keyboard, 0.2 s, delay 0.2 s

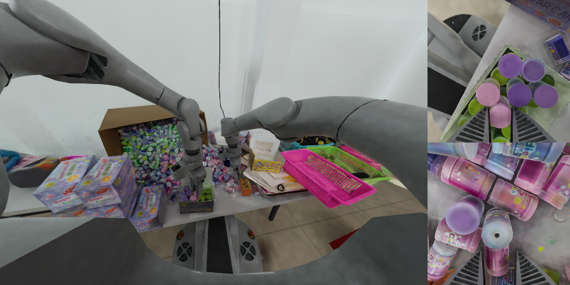R 157 584 553, 21 98 -6, 28 0 96, 40. L -81 506 384, 0 100 -1, -64 1 77, 27. Base. Camera 603, 0 50 86, 100 0 0

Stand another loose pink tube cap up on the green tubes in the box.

R> f1 s1 L> x3
